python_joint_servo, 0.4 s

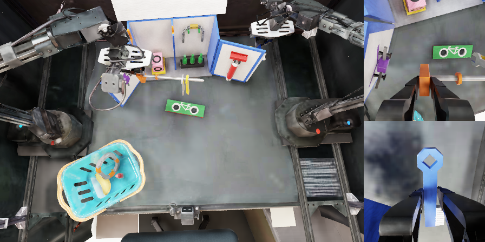R joints -63 -6 30 1 55 23, 299 -309 118, 16 8 -98, 6 -100 -8, 15. L joints 26 -7 8 -6 81 127, 133 137 232, -4 -17 -99, -21 -96 17, 14. Camera -182 14 814, 25 -1 -97, -5 -100 -1
right.servo_j([-1.097, -0.110, 0.528, 0.011, 0.956, 0.404])
right.gripper.move(0.015)
left.servo_j([0.460, -0.119, 0.147, -0.101, 1.411, 2.217])
left.gripper.move(0.014)

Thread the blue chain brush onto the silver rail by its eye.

right.servo_j([-0.999, -0.266, 0.378, 0.014, 0.956, 0.396])
right.gripper.move(0.000)
left.gripper.move(0.000)
